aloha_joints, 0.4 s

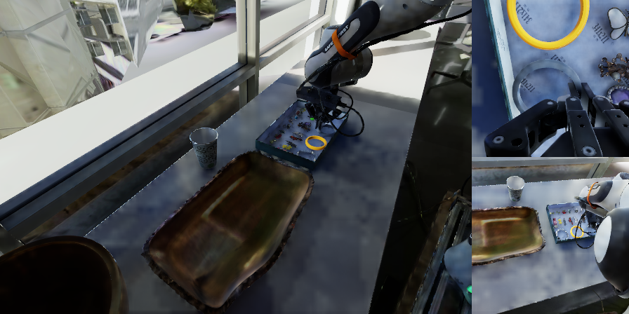R joints 6 24 -27 -121 14 143 57, 542 -207 26, -1 -3 -100, 100 5 -1, 9. Camera 203 568 574, 54 -53 -66, -72 -69 -4
[0.105, 0.420, -0.464, -2.110, 0.253, 2.497, 0.989, 0.11]

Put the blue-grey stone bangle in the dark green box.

[0.069, 0.446, -0.434, -2.089, 0.301, 2.501, 0.944, 0.00]
